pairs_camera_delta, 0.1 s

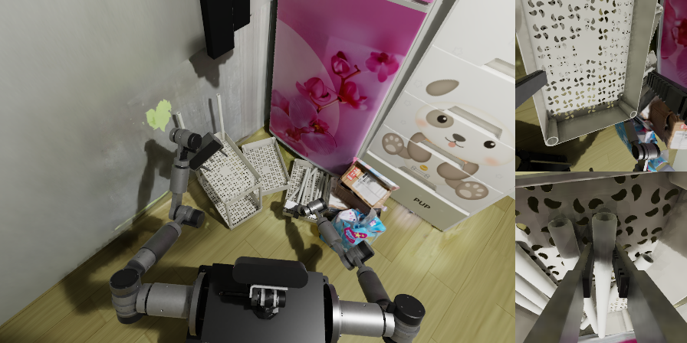R 210 194 1591, -1 6 100, -94 -35 1, 15. L -175 -40 1263, 32 27 91, 75 -65 -8, 91. Camera 1486, 3 -52 -86

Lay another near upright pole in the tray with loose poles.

R: position x=-1 y=-1 z=-1 rotation rx=+0.2 ry=-0.8 rz=-0.2 grip=+14 | L: position x=+0 y=+0 z=+0 grip=+1
